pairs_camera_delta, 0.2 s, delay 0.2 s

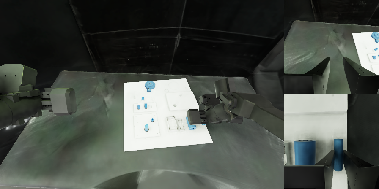R 278 114 551, -1 37 93, 100 -5 3, 11. L -250 4 351, 2 -21 98, 100 -1 -3, 21. Camera 551, -1 -59 -81

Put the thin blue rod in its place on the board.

R: position x=+0 y=-13 z=-18 rotation rx=-0.1 ry=+0.2 rz=-0.1 grip=-4 | L: position x=+0 y=+0 z=+0 grip=+1
